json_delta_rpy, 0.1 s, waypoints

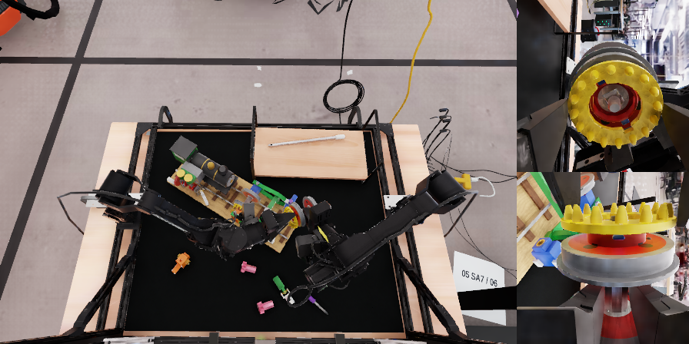R -41 -116 195, 76 46 -45, 46 10 88, 16. L -56 -66 198, 45 -88 -14, 1 -15 99, 64. Camera -297 6 1043, 41 1 -91, 1 -100 -1

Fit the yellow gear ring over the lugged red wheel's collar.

{"right": {"position": {"x": -0.2, "y": -0.2, "z": -0.5}, "rotation": {"roll": 0.3, "pitch": 0.1, "yaw": 0.3}, "grip": 0.00}, "left": {"position": {"x": 3.4, "y": -4.9, "z": -0.2}, "rotation": {"roll": -0.1, "pitch": 0.0, "yaw": 0.0}, "grip": 0.66}}
